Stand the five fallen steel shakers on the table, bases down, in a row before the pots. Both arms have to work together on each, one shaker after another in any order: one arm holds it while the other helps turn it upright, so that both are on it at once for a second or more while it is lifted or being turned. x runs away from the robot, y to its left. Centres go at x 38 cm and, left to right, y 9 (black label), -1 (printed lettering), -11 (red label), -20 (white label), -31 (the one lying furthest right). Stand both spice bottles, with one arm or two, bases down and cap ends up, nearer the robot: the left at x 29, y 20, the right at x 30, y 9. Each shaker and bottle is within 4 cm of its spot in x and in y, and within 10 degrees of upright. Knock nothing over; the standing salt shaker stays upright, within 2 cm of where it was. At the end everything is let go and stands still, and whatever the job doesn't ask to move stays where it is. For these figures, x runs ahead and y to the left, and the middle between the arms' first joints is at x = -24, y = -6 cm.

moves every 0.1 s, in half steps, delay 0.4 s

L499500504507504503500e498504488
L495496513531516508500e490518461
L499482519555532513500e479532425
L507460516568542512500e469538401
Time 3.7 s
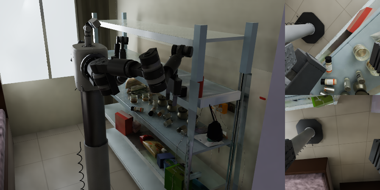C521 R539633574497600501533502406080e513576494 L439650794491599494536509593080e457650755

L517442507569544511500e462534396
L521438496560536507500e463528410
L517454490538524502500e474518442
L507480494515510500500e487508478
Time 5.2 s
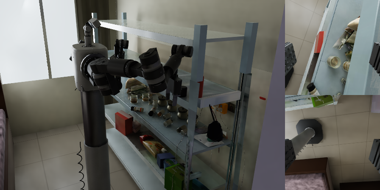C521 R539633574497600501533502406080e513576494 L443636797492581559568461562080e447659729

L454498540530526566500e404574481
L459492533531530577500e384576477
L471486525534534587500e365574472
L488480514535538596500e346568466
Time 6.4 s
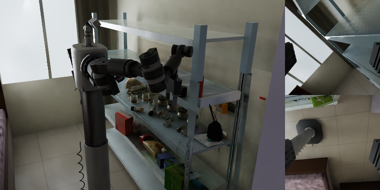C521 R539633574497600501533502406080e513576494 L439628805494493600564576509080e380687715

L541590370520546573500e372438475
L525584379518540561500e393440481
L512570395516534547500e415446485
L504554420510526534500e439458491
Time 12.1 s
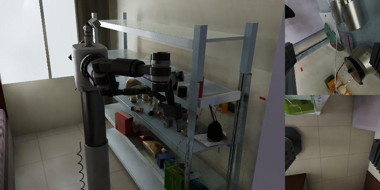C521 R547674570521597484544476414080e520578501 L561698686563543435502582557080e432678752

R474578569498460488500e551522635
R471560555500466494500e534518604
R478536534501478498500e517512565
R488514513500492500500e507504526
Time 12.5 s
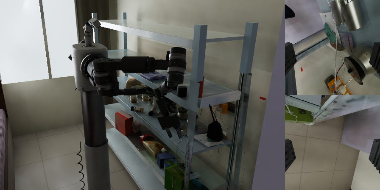C521 R549695583542589484559460430080e538579528 L561698686563543435502582557080e432678752

R497504503
hold
hold
hold
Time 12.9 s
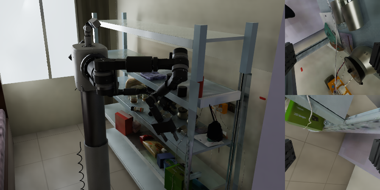C521 R545705593548587493569457442080e545582547 L561698686563543435502582557080e432678752

hold
R506502511504500500500e502502501
R521508545513500494500e503516508
R539516585526500489500e507534520
R546522622538500487500e509548527
R550522645546500486500e508560533
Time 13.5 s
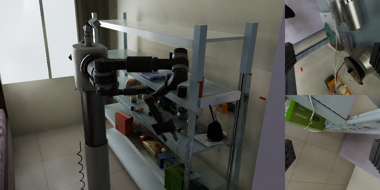C521 R545706594548587494570458442080e545583548 L561698686563543435502582557080e432678752

R545518661550498488500e507568537
R537512659549498490500e502572538
R527508653549498492500e500572537
R517504636545496496500e497568533
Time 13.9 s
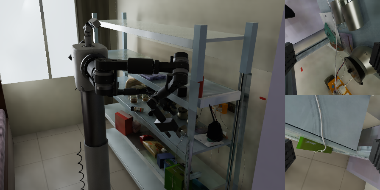C521 R554708614556582513566466433080e546589551 L561698686563543435502582557080e432678752

R508502613536494497500e494558526
R506500582527496498500e494546519
R498504547515498500500e495528513
R498502516e498510506
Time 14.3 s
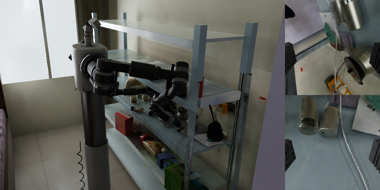C521 R562709647562566542565488425080e547603558 L561698686563543435502582557080e432678752

R499502504
hold
hold
hold
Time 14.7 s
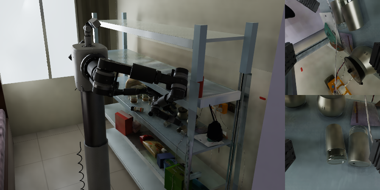C521 R564709661561557554567499426080e546611562 L561698686563543435502582557080e432678752

hold
R506506507503498499470
R515512510505496498470
R517516511504496495485
R517516511504496495500
R516516513503496497500
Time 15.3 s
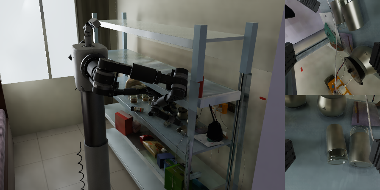C521 R564709662561557555567499426073e546612562 L561698686563543435502582557080e432678752

R517514511
R510510506
R510508508
R511508509
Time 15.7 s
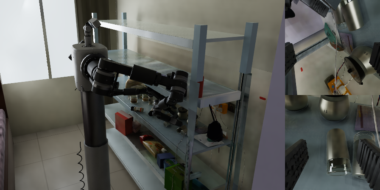C521 R567712665561553559570500428052e545615562 L561698686563543435502582557080e432678752

R511506509
R511506509
R511506511
R509506510
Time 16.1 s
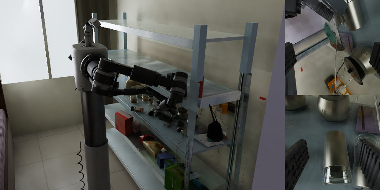C521 R570714667561553559570499429051e545617563 L561698686563543435502582557080e432678752

R508504507
R506504507
R506504507
R505504504
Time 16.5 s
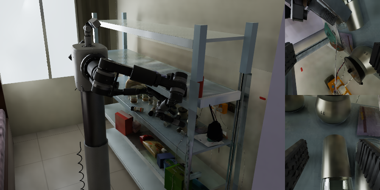C521 R573715669561552559570499429051e545617565 L561698686563543435502582557080e432678752

R505504504
R505504504
R505502504
R503502503
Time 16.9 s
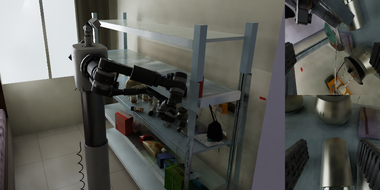C521 R574716670561552559570499429051e545618566 L561698686563543435502582557080e432678752

R503502503
R503504503
R503504503
R501504503
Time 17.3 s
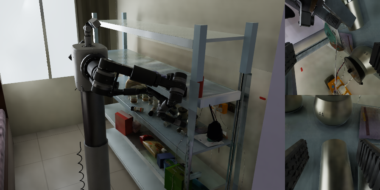C521 R575717671561552559570499429051e545618567 L561698686563543435502582557080e432678752

R501504503
R503504503
R503502503
R504502501
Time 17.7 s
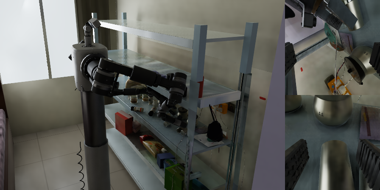C521 R575717671561553559570499429051e544619568 L561698686563543435502582557080e432678752

R504504501
R501504503
R501504503
hold
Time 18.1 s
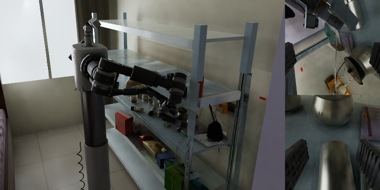C521 R576718672561553559570500429051e544619568 L561698686563543435502582557080e432678752

hold
hold
hold
R500508500
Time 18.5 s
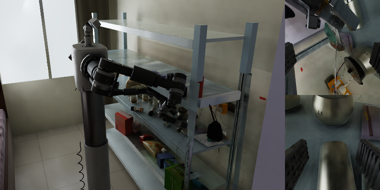C521 R576719672561553559570499429051e544620569 L561698686563543435502582557080e432678752

R497516501
R496518499497498503500
R496516499
R497510497497500503500
R491510496496500505500
R487508495496500505500
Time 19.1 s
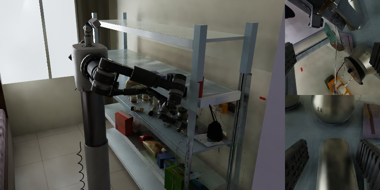C521 R576721672560553559570500429051e544621569 L561698686563543435502582557080e432678752

R487504495497500503500
R487504495497500503500
R487504495497500503500
R487504495497500503500
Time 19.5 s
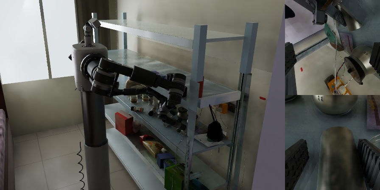C521 R575723672559557558570500429051e544621570 L561698686563543435502582557080e432678752

R488504493
R493502495498500499476
R496502499498500499476
R499500502500500500489
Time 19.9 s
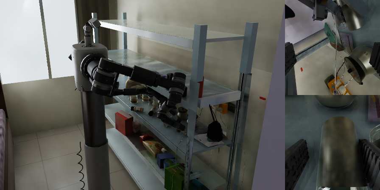C521 R572724670558559556570500428051e544619570 L561698686563543435502582557080e432678752

R500500500500500500489
R500488500503498497489
R499476502507496494490
R496474500512494492490
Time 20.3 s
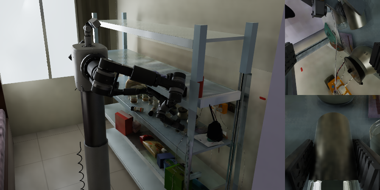C521 R571725670558560556570499428039e544619570 L561698686563543435502582557080e432678752

R496474500516494487490
R491480501519492484490
R486482503522490483490
R485484500523490481490
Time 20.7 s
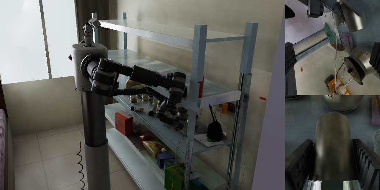C521 R570721672558556560572500431039e544620569 L561698686563543435502582557080e432678752

R485486500525490480490
R485488500526490478490
R485488500526490478490
R490500498513494490490
